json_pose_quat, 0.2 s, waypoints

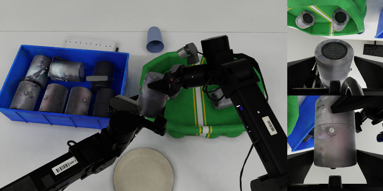R 365 -33 248, 11 89 -44, -66 40 64, 75. L 323 -12 200, 81 -48 -35, 48 87 -10, 87. Camera -33 -5 862, 50 1 -86, 1 -100 -1
{"right": {"position": [0.365, -0.033, 0.248], "rotation": [0.231, -0.271, 0.804, 0.477], "gripper": 0.075}, "left": {"position": [0.323, -0.012, 0.200], "rotation": [0.542, 0.174, 0.802, -0.183], "gripper": 0.087}}

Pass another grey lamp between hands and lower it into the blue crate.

{"right": {"rotation": [0.231, -0.271, 0.804, 0.476], "gripper": 0.034}, "left": {"position": [0.331, -0.018, 0.199], "rotation": [0.546, 0.181, 0.796, -0.187], "gripper": 0.088}}
